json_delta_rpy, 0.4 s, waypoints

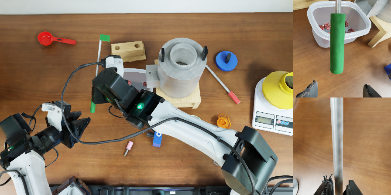R 328 192 219, 56 60 -57, 29 -79 -54, 6. L 230 241 169, 64 -59 -50, -48 -81 34, 42. Camera 30 33 898, 35 1 -94, 1 -100 -1

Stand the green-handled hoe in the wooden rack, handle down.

{"right": {"rotation": {"roll": 0.0, "pitch": -0.1, "yaw": -0.1}, "grip": 0.00}, "left": {"position": {"x": 3.7, "y": 6.4, "z": 10.3}, "rotation": {"roll": 1.5, "pitch": -3.0, "yaw": -0.9}, "grip": 0.45}}
